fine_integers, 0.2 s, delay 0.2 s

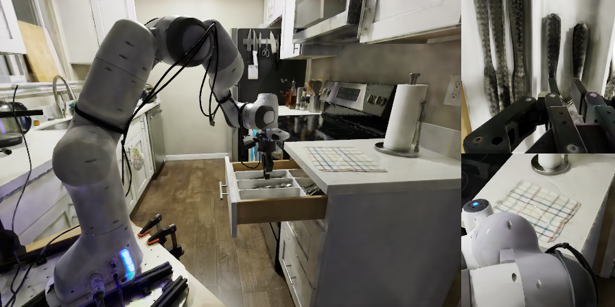R 618 -83 -71, -3 -4 -100, 70 71 -5, 20. Camera -139 -565 362, 69 63 -35, 67 -74 -2
61824,-8331,-7052,-11829,-28941,729,1967

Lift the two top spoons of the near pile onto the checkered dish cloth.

62263,-9162,-8913,-11564,-28879,1013,1983
